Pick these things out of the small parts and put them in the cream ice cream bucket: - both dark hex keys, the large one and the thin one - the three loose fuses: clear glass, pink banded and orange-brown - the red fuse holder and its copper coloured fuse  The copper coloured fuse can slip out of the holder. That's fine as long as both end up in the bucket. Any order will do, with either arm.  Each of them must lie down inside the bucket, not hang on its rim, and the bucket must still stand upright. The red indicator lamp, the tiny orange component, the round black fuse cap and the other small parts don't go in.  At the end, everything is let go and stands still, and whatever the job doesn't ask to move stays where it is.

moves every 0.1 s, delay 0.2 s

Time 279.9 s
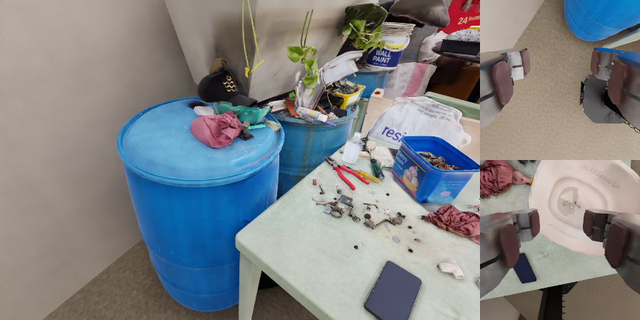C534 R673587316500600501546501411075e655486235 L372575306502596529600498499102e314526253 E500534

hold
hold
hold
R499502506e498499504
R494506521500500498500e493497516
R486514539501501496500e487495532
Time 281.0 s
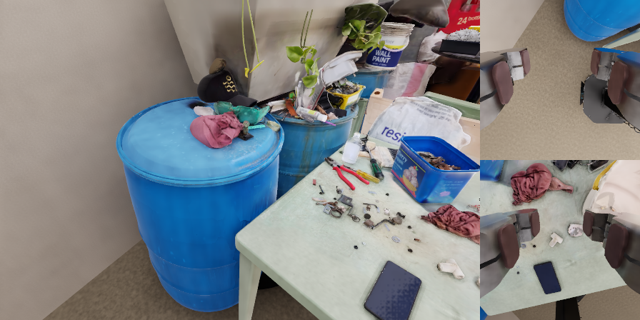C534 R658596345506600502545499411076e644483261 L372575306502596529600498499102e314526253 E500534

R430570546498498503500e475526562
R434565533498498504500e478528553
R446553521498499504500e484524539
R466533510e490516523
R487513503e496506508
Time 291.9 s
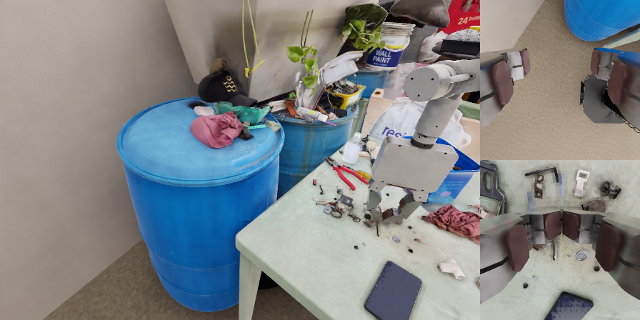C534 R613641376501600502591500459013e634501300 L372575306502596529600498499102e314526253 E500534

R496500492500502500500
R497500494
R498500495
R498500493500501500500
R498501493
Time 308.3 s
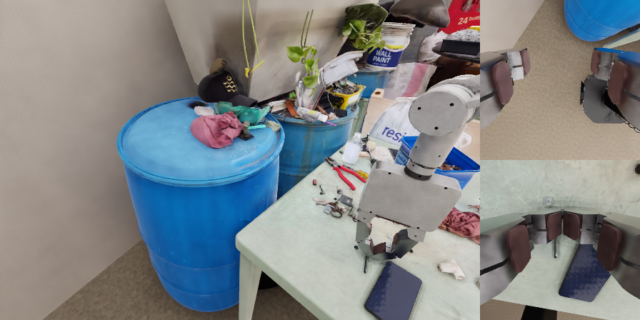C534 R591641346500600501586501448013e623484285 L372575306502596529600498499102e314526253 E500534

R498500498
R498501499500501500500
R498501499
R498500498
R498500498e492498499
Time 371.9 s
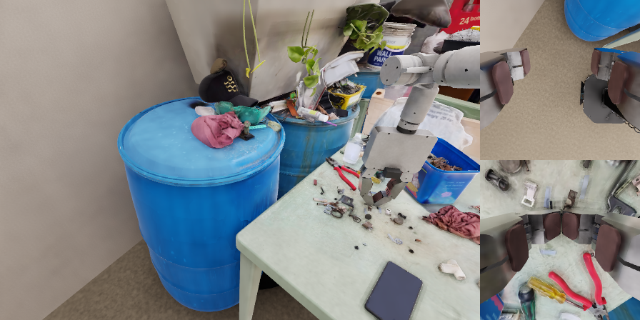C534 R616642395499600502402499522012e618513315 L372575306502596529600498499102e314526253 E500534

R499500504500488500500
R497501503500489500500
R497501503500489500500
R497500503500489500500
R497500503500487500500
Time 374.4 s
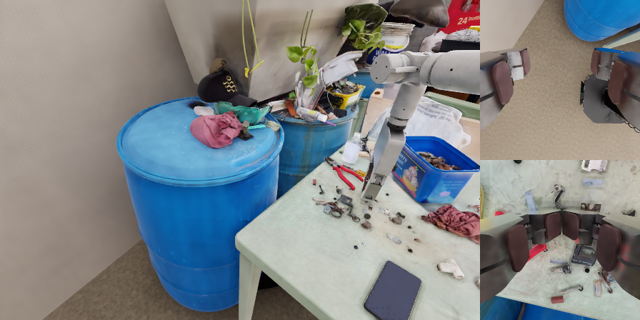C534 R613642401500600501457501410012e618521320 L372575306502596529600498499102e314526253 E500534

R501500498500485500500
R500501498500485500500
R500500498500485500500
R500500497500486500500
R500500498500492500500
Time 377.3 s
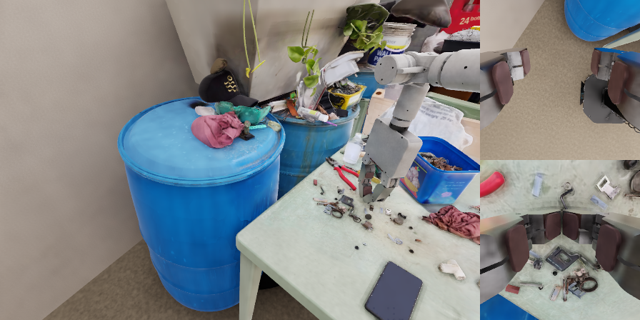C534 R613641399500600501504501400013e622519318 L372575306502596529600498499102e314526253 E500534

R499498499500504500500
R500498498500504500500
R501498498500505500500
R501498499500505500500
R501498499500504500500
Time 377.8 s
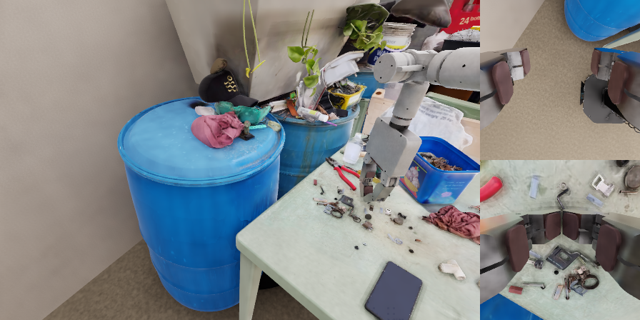C534 R613640398501600500497500400013e622519318 L372575306502596529600498499102e314526253 E500534

R500498499500504500500
R500498499501503500500
R500499498500503500500
R501499498
R500500499500502500500
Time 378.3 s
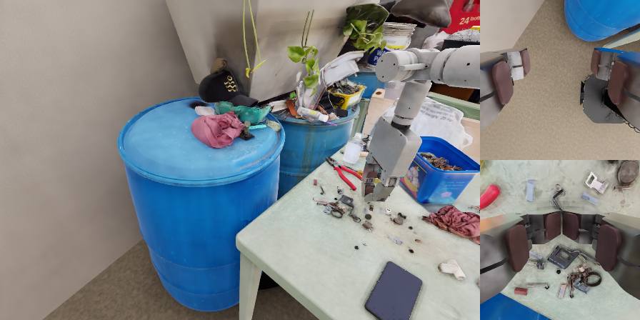C534 R613639397500600501490501400013e622517317 L372575306502596529600498499102e314526253 E500534

R500500498500503500500
R500500497
R501500498501502500500
R501500498501503500500
R501499497500503500500
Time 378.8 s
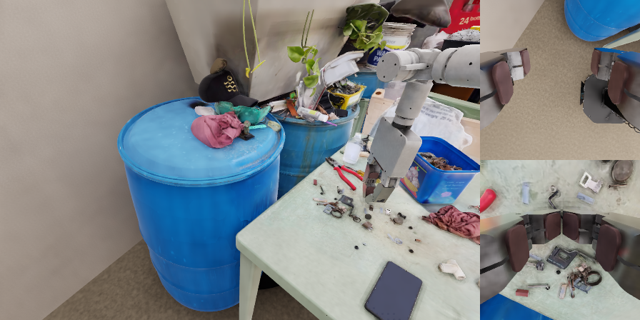C534 R613639396500600500486500401013e623517316 L372575306502596529600498499102e314526253 E500534

R500499498
R500499498500502500500
R500500498500503500500
R500500498500503500500
R501500498
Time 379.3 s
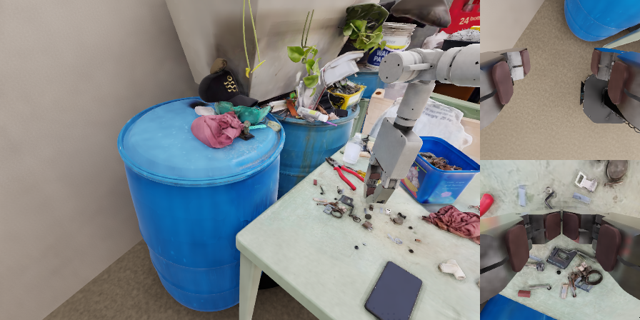C534 R613639395500600500481501402013e624515315 L372575306502596529600498499102e314526253 E500534

R501499497500502500500
R500499497500503500500
hold
R501500499500502500500
R500500498500503500500
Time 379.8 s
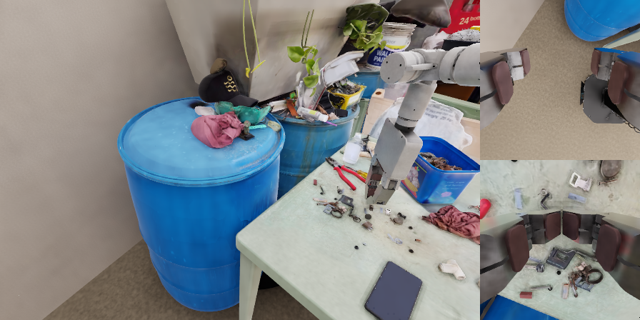C534 R613639393500600500477501403013e625514314 L372575306502596529600498499102e314526253 E500534

R500500498500503500500
R500500498500503500500
R501500498500503500500
R501500497500503500500
R500500497
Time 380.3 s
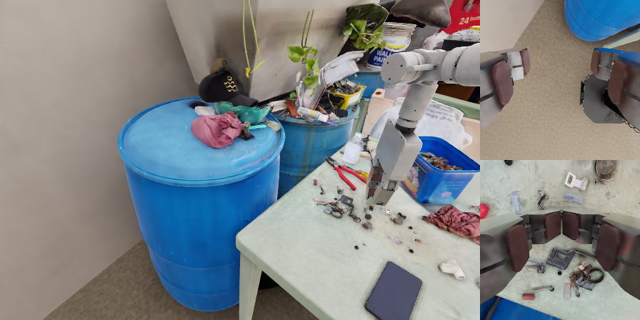C534 R613639392500600500472500404013e625513313 L372575306502596529600498499102e314526253 E500534

R500500498500503500500
R500500498500503500500
R501500498500503500500
R500500498500503500500
R500500498500503500500
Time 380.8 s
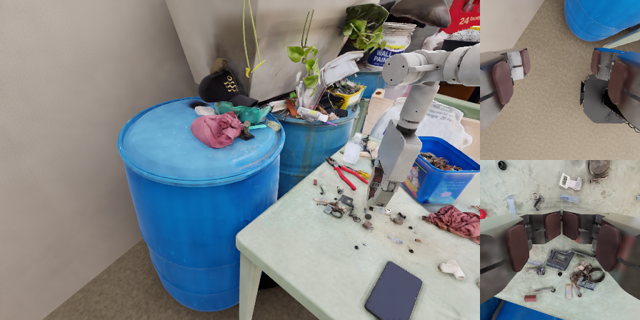C534 R614639391500600500467500406013e626512312 L372575306502596529600498499102e314526253 E500534

R500500498
R501500498500502500500
R500500498500505500500
R500500498500508500500
R500501498500509500500
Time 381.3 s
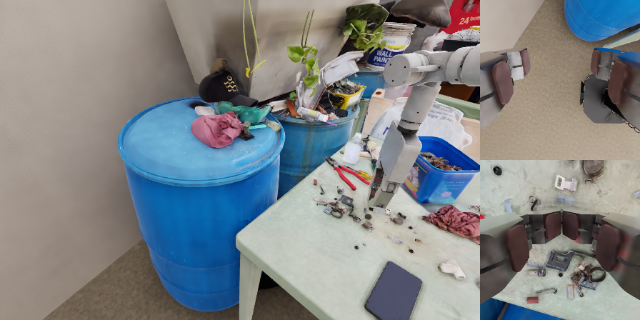C534 R614639390500600500462500408013e626511312 L372575306502596529600498499102e314526253 E500534

R501501498500509500500
R501501499500506500500
hold
R500501500
hold
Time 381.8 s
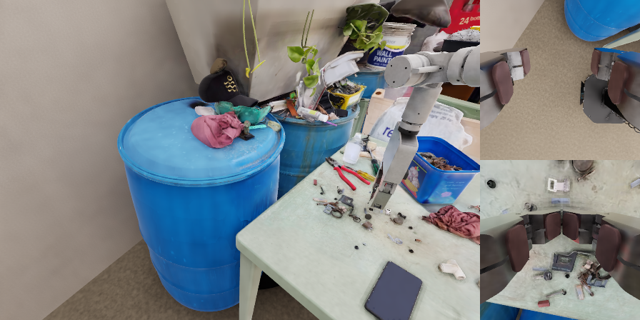C534 R614640389500600500450500413013e626510311 L372575306502596529600498499102e314526253 E500534

R500501500
R500502500
hold
R500502500
R500502500
hold
R500502500
R500502500
R500502499
R500502500
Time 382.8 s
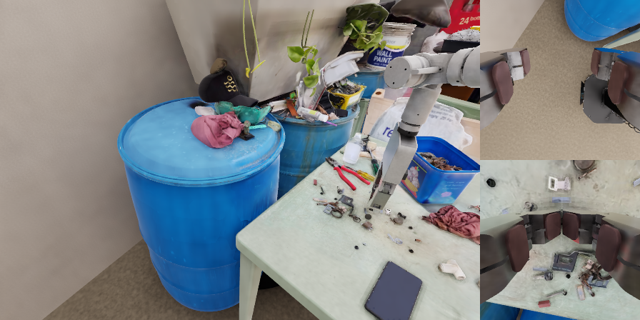C534 R614640390500600501450501414013e626510311 L372575306502596529600498499102e314526253 E500534

hold
R500502500
R500502500
hold
hold
hold
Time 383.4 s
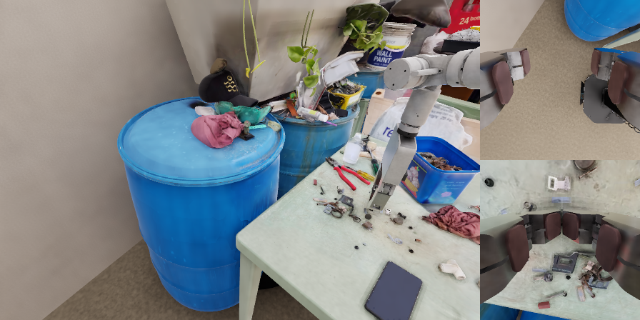C534 R614641390500600501450501414013e626510311 L372575306502596529600498499102e314526253 E500534

hold
R500501500
hold
R500502500
hold
R500502500
hold
R500500500
hold
R500500500
R500499499
R500498499
hold
R499500501
R497500501
R498501500
R498501500
R498502501
R498502501
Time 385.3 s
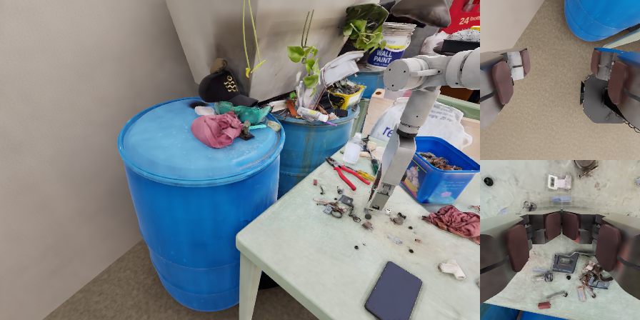C534 R613642390500600501450501414013e626510311 L372575306502596529600498499102e314526253 E500534

R497501501
R497501500
R498501501
R498501501
R497500501
R498500500
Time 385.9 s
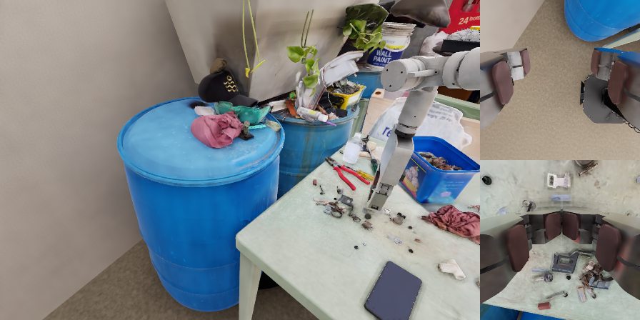C534 R613642390501600501449501414013e625511312 L372575306502596529600498499102e314526253 E500534

R498501500
R498501500
R498500500
hold
hold
hold
R499501500
R500500500
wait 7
R500498500
R500495500
R501493502500508500500
R502493504500516500500
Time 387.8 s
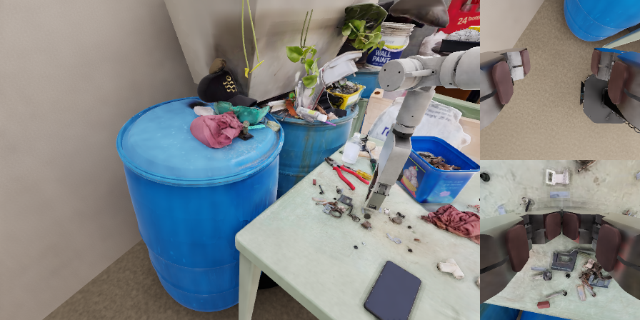C534 R611642390500600501449501414013e624511312 L372575306502596529600498499102e314526253 E500534

R503496506501514500500
R505499507500510500500
R505499508500509500500
R504500507500508500500
R504500505500505500500
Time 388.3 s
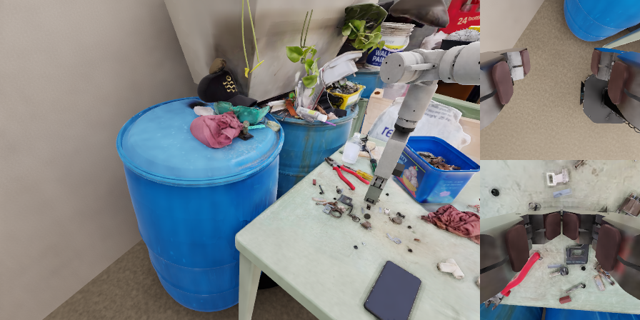C534 R613639393500600502432501427013e622511313 L372575306502596529600498499102e314526253 E500534

R503501505500505500500
R503501504500506500500
R503501504500505500500
R503501504500505499500
R503501504500504499500
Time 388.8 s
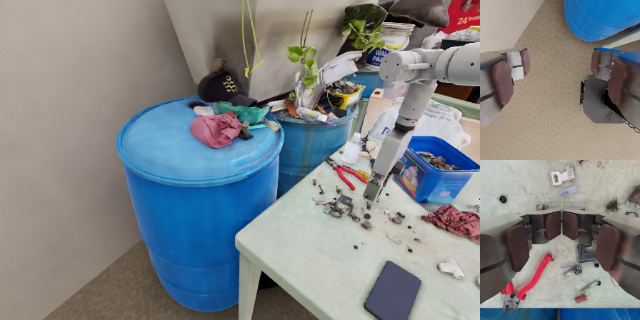C534 R615639396500600502425501434013e621513315 L372575306502596529600498499102e314526253 E500534

R502501504500503500500
R502501503500504500500
R501501503500504500500
R501500502
R501500501
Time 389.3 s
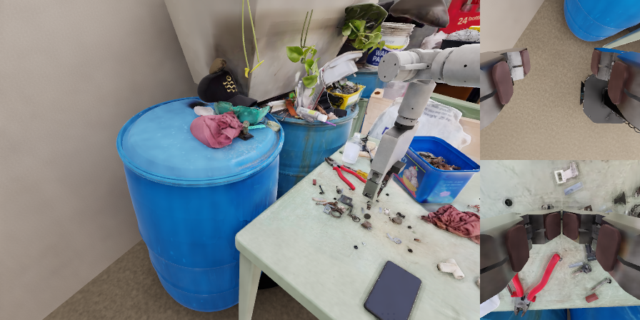C534 R616639398501600502419502441013e619515316 L372575306502596529600498499102e314526253 E500534

R501501501500504500500
R501502501500506500500
R501502502500506500500
R501502502500507500500
R501502501500507500500
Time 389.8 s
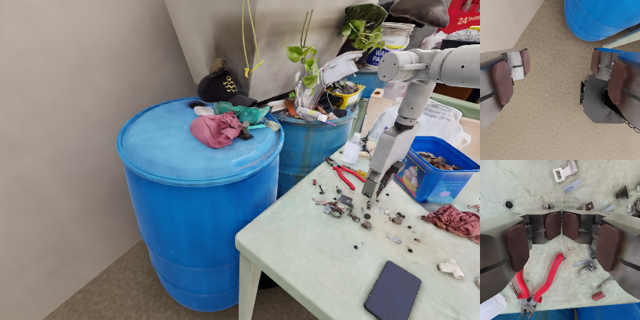C534 R616640399500600502415501447013e619516317 L372575306502596529600498499102e314526253 E500534

R501501501500505500500
R500502501
R500503500
R500503500
hold
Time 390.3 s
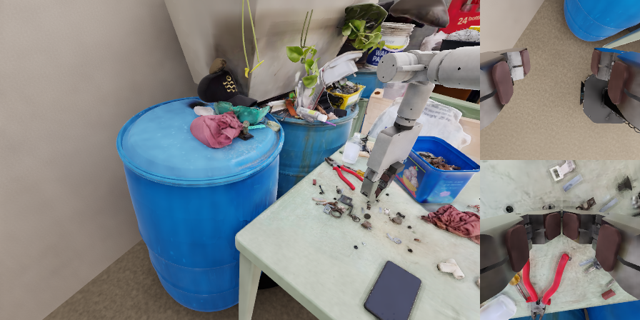C534 R617641399501600501411501454013e618517317 L372575306502596529600498499102e314526253 E500534

R500502500
hold
hold
hold
hold
hold
R500501500
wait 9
R498501501500498500500
R497501502500496500500
R498501501
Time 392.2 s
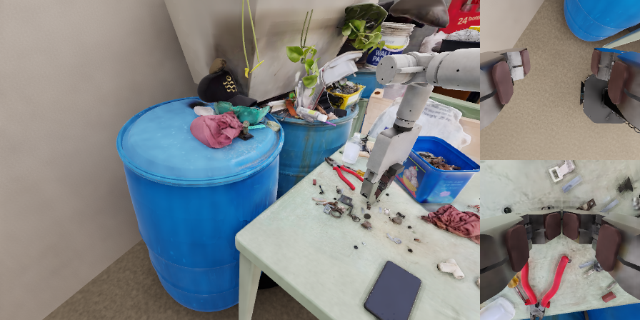C534 R617642399501600501411501454013e618517318 L372575306502596529600498499102e314526253 E500534

R498501501500496500500
R497500502500493500500
R497500502500492500500
R498501501500495500500
R498501501500491500500
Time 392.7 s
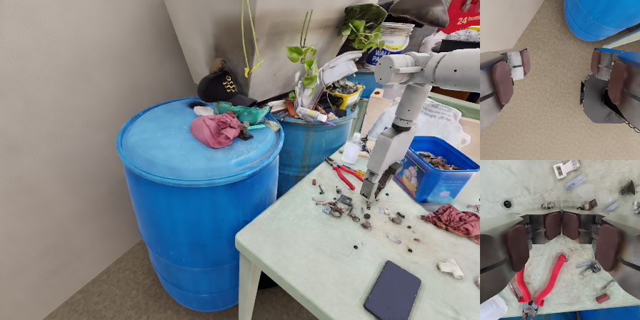C534 R616642400501600501416501446013e617518318 L372575306502596529600498499102e314526253 E500534

R498500501500485500500
R499500501500483500500
R499500500500483500500
R499501500499484500500
R500501500499483500500
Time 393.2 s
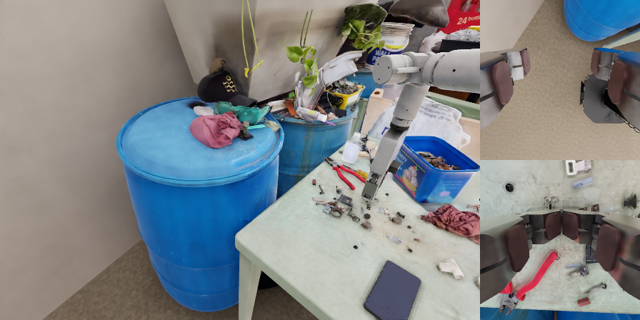C534 R615642400501600501431502428013e617519319 L372575306502596529600498499102e314526253 E500534

R499501500500483501500
R500500499500483501500
R501500499500483500500
R501501499500484500500
R501501499500483500500
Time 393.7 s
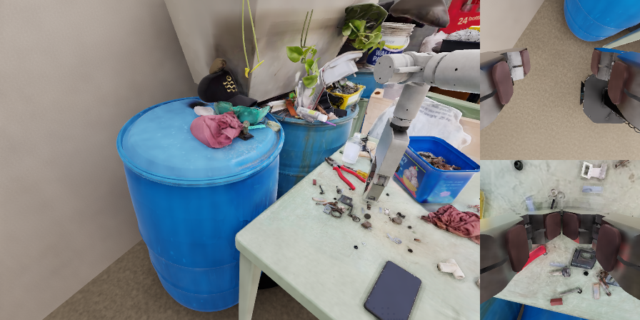C534 R614642400500600501458501409013e619520319 L372575306502596529600498499102e314526253 E500534

R501500499500483500500
R501500498500485500500
R502500498500487500500
R502500499500491500500
R502501499500492500500
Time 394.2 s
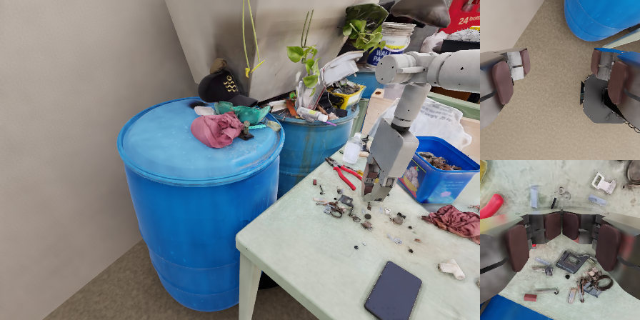C534 R614642400500600501486501401013e621520318 L372575306502596529600498499102e314526253 E500534

R502501499500490500500
R501500499500493500500
hold
hold
hold
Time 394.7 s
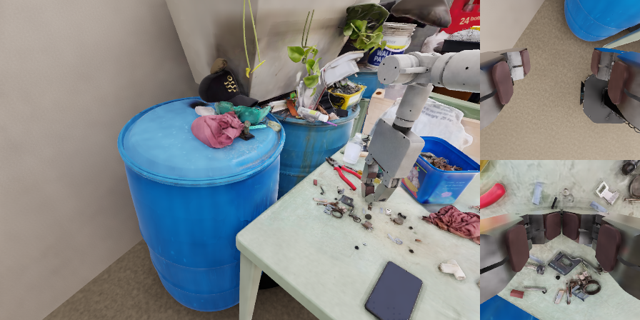C534 R615642399500600501500501400013e623520318 L372575306502596529600498499102e314526253 E500534

hold
hold
hold
R500499500
R500498500
R500498500
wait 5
R500498500
R500496500
R501498500500509500500
R501499500500517500500
R503500499500518500500
R502500499500518500500
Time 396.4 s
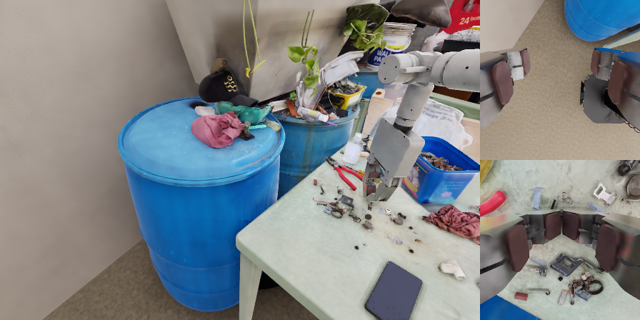C534 R616641399500600501491501400013e623519318 L372575306502596529600498499102e314526253 E500534

R503500499500519500500
R503500500500519500500
R503500500500519500500
R503500499500519500500
R502500499500510500500
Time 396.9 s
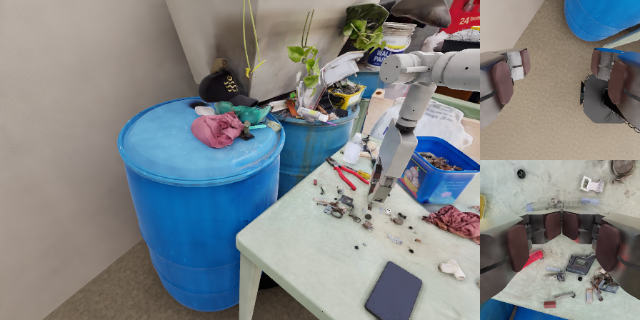C534 R618641398500600500460500408013e622519317 L372575306502596529600498499102e314526253 E500534

R501501500
R500502500
R500502500
R500502500
R500503500
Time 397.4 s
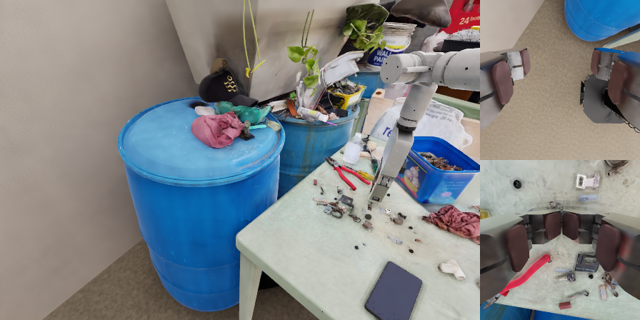C534 R618641398500600501446501416013e621518317 L372575306502596529600498499102e314526253 E500534

R500503500
hold
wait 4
R499500500500494499500
R499501501500488499500
R498501501500486500500
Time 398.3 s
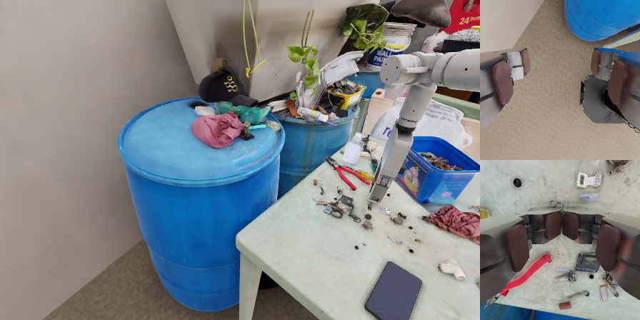C534 R618642399500600501447501415013e621518317 L372575306502596529600498499102e314526253 E500534

R498500500500486500500
R499500500500486500500
R498501500499486500500
R498501500499486500500
R498501500500486500500
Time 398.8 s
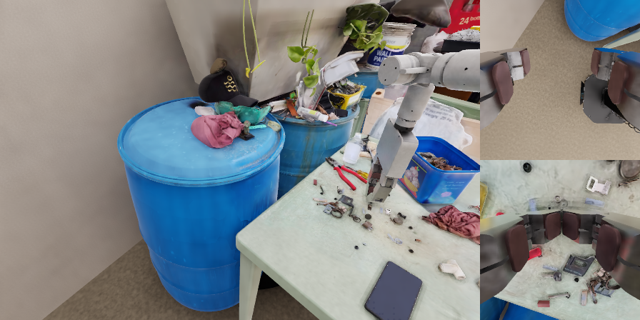C534 R617642399501600501471501404013e622519317 L372575306502596529600498499102e314526253 E500534

R498500500500486500500
R498500500500486501500
R498501500500486501500
R499501500500486500500
R499501500500492500500
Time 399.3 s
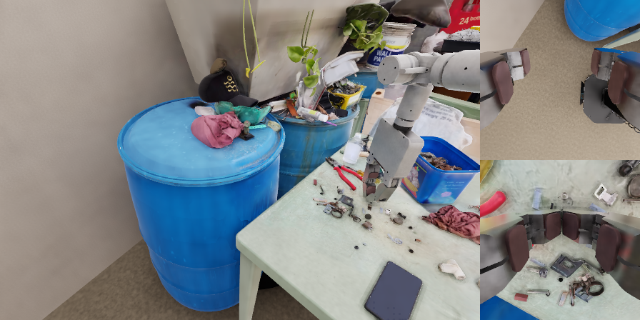C534 R616642400500600501498501400013e623520318 L372575306502596529600498499102e314526253 E500534

hold
hold
hold
R500500500
hold
R500499500
R500499499
R500498499
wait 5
R500498501
R500496500
R500498500500508500500
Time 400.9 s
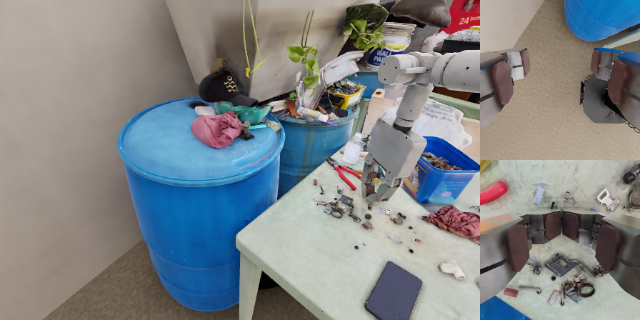C534 R616641400500600501507501400013e623520318 L372575306502596529600498499102e314526253 E500534

R501500499500516500500
R502500499500518500500
R502500499500518500500
R502500499500518500500
R502500498500518500500
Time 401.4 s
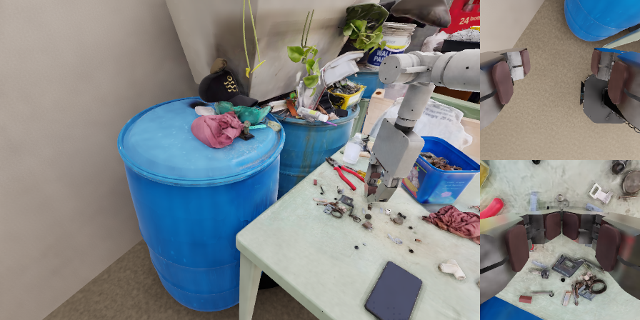C534 R617641398500600500485500401013e623519318 L372575306502596529600498499102e314526253 E500534

R502500499500518500500
R502499499500518500500
R501501499500510499500
R500502500
R499503500
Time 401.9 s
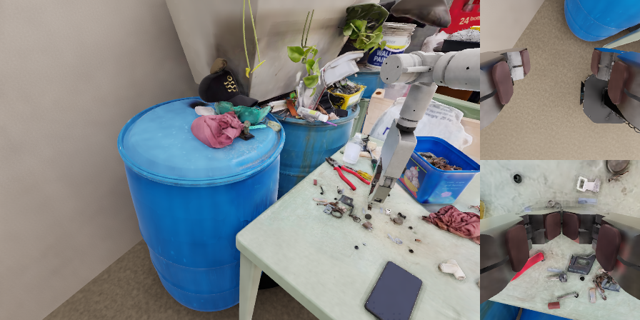C534 R618641398500600500454500411013e622518317 L372575306502596529600498499102e314526253 E500534

hold
R500502500
R500502500
R500502500
R500502500
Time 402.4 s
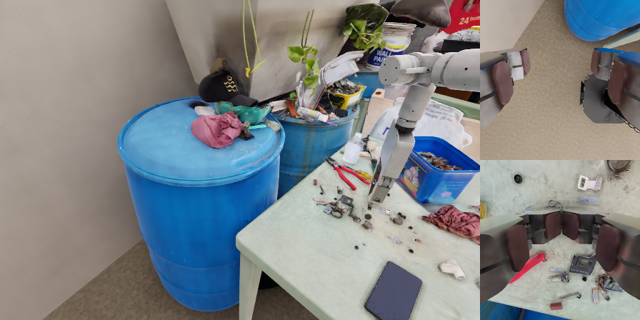C534 R618642398501600501454501411013e622518317 L372575306502596529600498499102e314526253 E500534

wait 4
R501500498500497501500
R502501496500495501500
R503501496500496500500
R503500496500496500500
R503500497500495500500
